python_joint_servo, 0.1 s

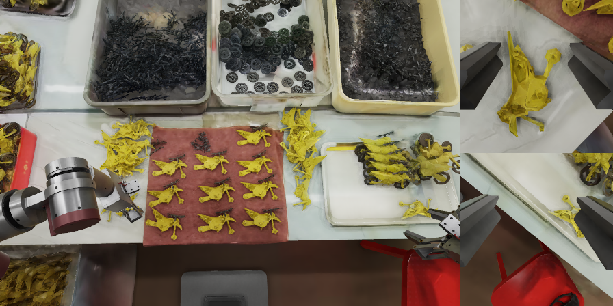R joints 140 -24 -93 -123 87 126 14, 317 -466 155, 30 0 -95, 63 -75 20, 60. L joints 26 76 -25 -77 -63 97 -11, 402 237 15, -1 0 -100, -87 -49 1, 55. Camera 282 -30 820, 31 -1 -95, -2 -100 0
right.servo_j([2.437, -0.412, -1.629, -2.138, 1.524, 2.206, 0.252])
right.gripper.move(0.060)
left.servo_j([0.452, 1.326, -0.433, -1.350, -1.099, 1.684, -0.188])
left.gripper.move(0.055)

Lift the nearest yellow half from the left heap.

left.servo_j([0.452, 1.329, -0.431, -1.344, -1.099, 1.685, -0.184])
